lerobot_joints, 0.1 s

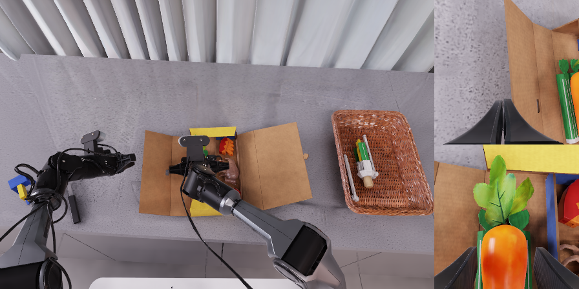R joints 53 120 -99 -34 53 62, 387 45 57, 61 6 -79, 9 -100 0, 46. L joints 11 91 -62 -46 52 26, 370 239 84, 46 -47 -75, -1 -85 53, 0. Camera -3 -10 854, 49 0 -87, 1 -100 0
{"right_j1.pos": 53.0, "right_j2.pos": 120.0, "right_j3.pos": -98.9, "right_j4.pos": -34.2, "right_j5.pos": 52.6, "right_j6.pos": 62.2, "right_grip.pos": 45, "left_j1.pos": 11.2, "left_j2.pos": 90.7, "left_j3.pos": -61.7, "left_j4.pos": -46.0, "left_j5.pos": 52.2, "left_j6.pos": 25.6, "left_grip.pos": 0}

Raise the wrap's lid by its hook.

{"right_j1.pos": 49.2, "right_j2.pos": 113.8, "right_j3.pos": -97.7, "right_j4.pos": -25.9, "right_j5.pos": 54.7, "right_j6.pos": 51.4, "right_grip.pos": 44, "left_j1.pos": 11.2, "left_j2.pos": 90.7, "left_j3.pos": -61.7, "left_j4.pos": -46.0, "left_j5.pos": 52.2, "left_j6.pos": 25.6, "left_grip.pos": 0}
